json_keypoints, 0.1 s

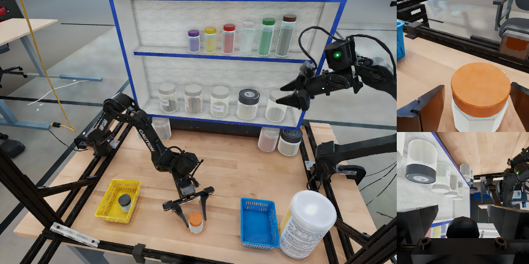R 58 -252 349, 23 83 -50, -96 27 0, 80. L -260 -9 44, -79 -48 -37, -52 86 0, 57. Camera -604 -89 740, 74 14 -66, 16 -99 -2
{"right": {"points": [30.3, -352.1, 409.5, 106.4, -265.6, 349.5, 10.4, -238.6, 349.5]}, "left": {"points": [-165.1, 48.5, 89.2, -280.4, 24.2, 44.4, -240.4, -42.1, 44.3]}}

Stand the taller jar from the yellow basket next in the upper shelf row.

{"right": {"points": [31.4, -348.1, 408.0, 106.8, -262.2, 346.2, 10.6, -235.5, 346.5]}, "left": {"points": [-159.5, 51.8, 68.8, -279.3, 24.8, 41.9, -241.1, -39.9, 41.6]}}
